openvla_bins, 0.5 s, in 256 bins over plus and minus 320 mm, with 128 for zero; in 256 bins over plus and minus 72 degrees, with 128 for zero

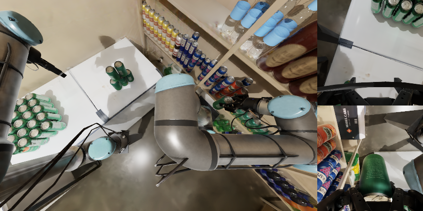R 427 -28 580, -38 -18 91, -76 61 -20, 64. L -576 -190 516, -3 27 96, -87 -48 11, 87. Camera 768, 3 -27 -96

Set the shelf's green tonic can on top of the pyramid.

105 119 123 129 125 124 67 128 128 128 128 128 128 254
